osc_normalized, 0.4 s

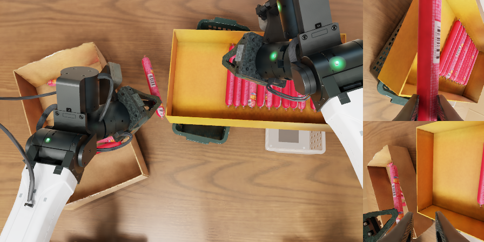R 384 -35 274, 29 61 -73, -3 -76 -65, 21. L 326 116 203, 44 -57 -69, 33 -61 72, 17. Camera 144 -3 875, 21 9 -97, 2 -100 -9

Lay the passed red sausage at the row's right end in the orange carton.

[0.015, 0.129, -0.050, 0.047, 0.014, 0.004, 0.58, 0.064, -0.162, 0.024, -0.046, -0.071, -0.258, 0.80]
